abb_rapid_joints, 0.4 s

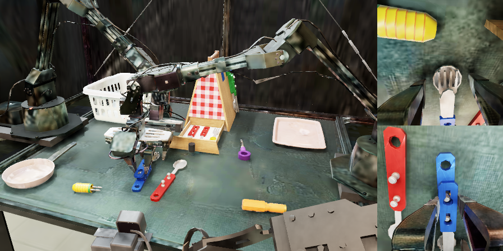R joints 15 49 -35 0 75 -85, -140 70 34, -2 1 -100, -17 99 1, 22. L joints 2 20 22 -15 48 -87, -34 87 14, -21 -3 -98, 18 -98 0, 49. Camera -727 -251 432, 87 29 -40, 32 -95 0
T_ROB_R: MoveAbsJ [14.9,49.0,-34.8,-0.1,75.0,-84.9], vmax, fine, tool0;
T_ROB_R: g_MoveTo 21.6;
T_ROB_L: MoveAbsJ [1.6,20.4,22.5,-14.7,48.2,-87.1], vmax, fine, tool0;
T_ROB_L: g_MoveTo 49.4;

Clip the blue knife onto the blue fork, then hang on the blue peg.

T_ROB_R: MoveAbsJ [15.1,50.3,-35.4,-0.4,75.3,-84.7], vmax, fine, tool0;
T_ROB_R: g_MoveTo 0.0;
T_ROB_L: g_MoveTo 50.4;
